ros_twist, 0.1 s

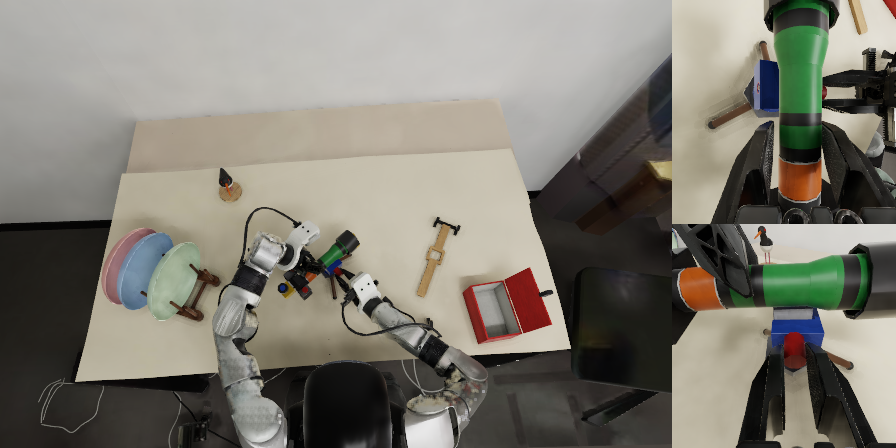R 339 -10 74, 76 60 -25, 62 -79 0, 14. L 352 44 110, 1 -61 -80, -70 -58 43, 30. Camera 29 24 1023, 43 -3 -90, -3 -100 1

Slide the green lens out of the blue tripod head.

right_twist: {linear: {x: 0.000, y: 0.000, z: 0.000}, angular: {x: 0.00, y: 0.00, z: 0.00}}
right_gripper: {position: 0.000}
left_twist: {linear: {x: 0.010, y: 0.018, z: 0.000}, angular: {x: 0.05, y: -0.03, z: 0.06}}
left_gripper: {position: 0.000}
